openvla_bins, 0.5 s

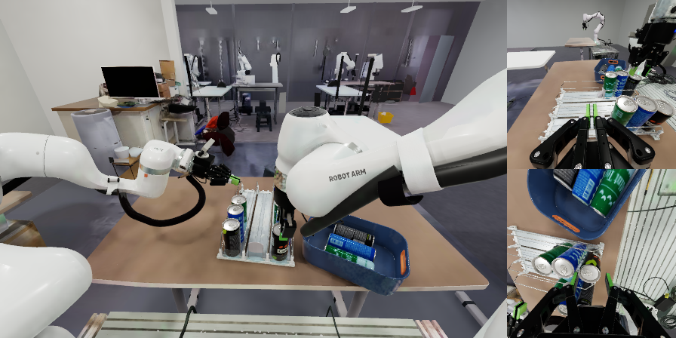R 81 167 592, -5 80 60, -1 60 -80, 62. L -66 45 787, 94 35 2, -15 47 -87, 6. Camera 569, -1 -88 -47

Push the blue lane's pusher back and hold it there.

171 116 120 126 137 153 170 136 123 90 136 103 174 0
